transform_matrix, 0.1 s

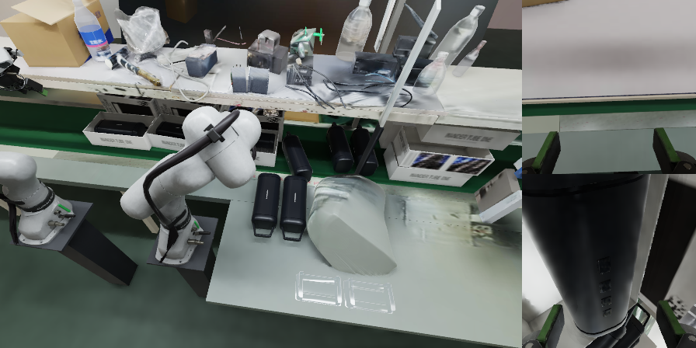R 501 -539 137, 54 -46 -70, 79 -1 61, 91. L 351 358 403, 50 1 -87, 0 -100 -1, 91. Camera -441 -712 1004, 62 8 -78, 13 -99 0
right matrix: 0.291 0.789 0.541 0.501 0.887 -0.010 -0.462 -0.539 -0.359 0.614 -0.703 0.137; gripper: 0.091
left matrix: 0.865 0.000 0.501 0.351 -0.003 -1.000 0.005 0.358 0.501 -0.006 -0.865 0.403; gripper: 0.091

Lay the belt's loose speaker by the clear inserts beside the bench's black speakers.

right matrix: 0.311 0.766 0.563 0.484 0.886 -0.019 -0.463 -0.540 -0.344 0.643 -0.685 0.153
